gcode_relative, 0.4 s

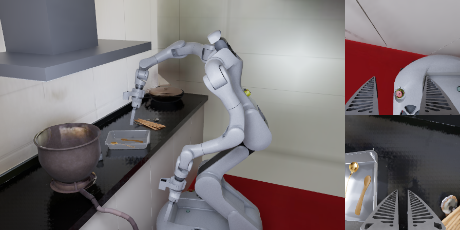R 564 -222 66, 18 22 -96, 18 -97 -18, 21. L 230 233 -285, 26 1 -97, 0 -100 -1, 119. Base. Camera -45 1648 832, 16 -93 -34, -99 -17 0

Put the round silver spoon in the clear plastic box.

T1 G91 G1 X-29.4 Y-125.9 Z-10.8 A-7.7 B4.1 C6.2 S21.4
